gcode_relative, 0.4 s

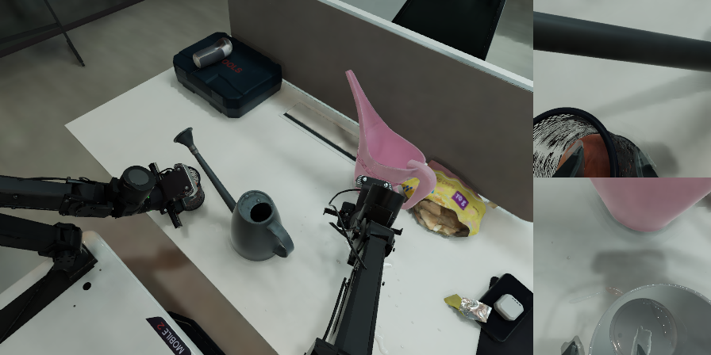R 529 -159 91, 57 23 -79, 38 -93 0, 29. L 299 205 95, 80 -6 -60, -33 -87 -35, 29. Camera 134 -194 732, 43 36 -83, 66 -75 1

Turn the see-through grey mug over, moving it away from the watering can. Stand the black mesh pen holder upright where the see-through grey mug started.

T1 G91 G1 X3.8 Y1.6 Z-7.5 A-0.1 B-0.1 C-0.1 S0.0
T2 G91 G1 X4.4 Y-0.9 Z-7.8 A0.1 B-0.1 C0.2 S0.0
